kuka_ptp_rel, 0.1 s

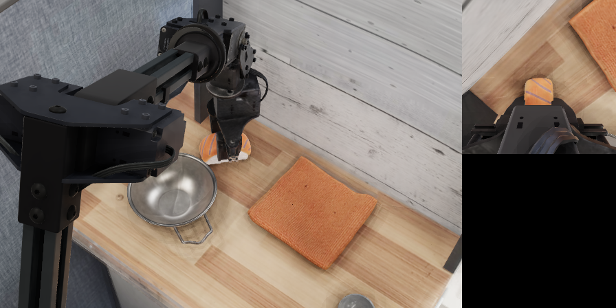R joints 20 33 -5 3 60 59, 379 134 26, 1 2 -100, -67 -74 -2, 29. Camera 24 -149 595, 48 37 -80, 61 -79 0

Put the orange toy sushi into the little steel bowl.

PTP_REL {A1 -0.01, A2 -0.67, A3 -1.06, A4 -0.05, A5 2.25, A6 0.04}
GRIP(22.3)
